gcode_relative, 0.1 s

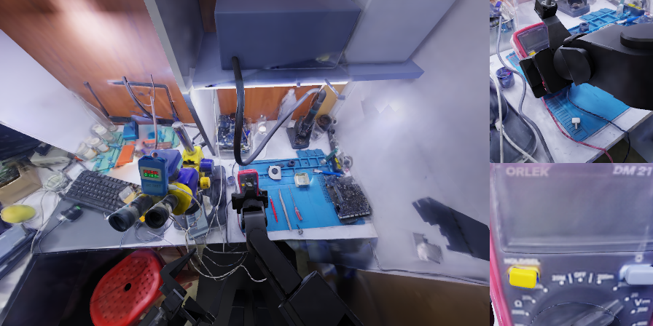R 438 18 56, 77 11 -62, 13 -99 -1, 85. L 192 112 202, 80 -50 -32, -53 -85 0, 100. Base. Camera 219 22 654, 51 2 -86, 3 -100 0

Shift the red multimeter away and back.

T1 G91 G1 X1.4 Y-0.2 Z0.8 A0.2 B0.0 C-0.3 S44.1
T2 G91 G1 X0.0 Y0.0 Z0.0 A0.0 B0.0 C0.0 S99.4
